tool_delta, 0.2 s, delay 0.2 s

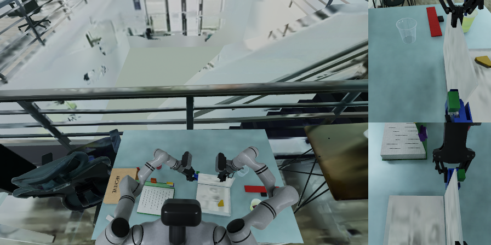R 182 1034 402, -31 95 5, 14 0 99, 3. L 36 1104 430, 60 79 -8, -14 1 -99, 22. Camera 1233, -2 78 62, 100 3 0

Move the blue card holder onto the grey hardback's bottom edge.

R499500500500500500497 L509499508500500500478
